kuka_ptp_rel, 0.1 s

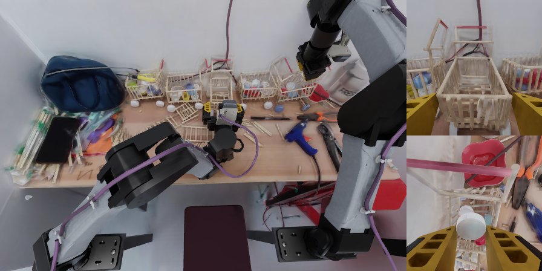R joints -1 137 140 -82 17 79, 499 -368 143, 19 -29 -94, -97 -17 -15, 28. L joints -57 146 78 75 -54 6, 415 -83 75, 100 -4 7, -4 -100 0, 80. Camera 48 9 540, 47 -4 -88, -3 -100 3

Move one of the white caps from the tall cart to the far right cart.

R: PTP_REL {A1 -0.02, A2 0.57, A3 0.65, A4 -0.46, A5 0.00, A6 0.00}
R: GRIP(23.3)
L: GRIP(75.9)
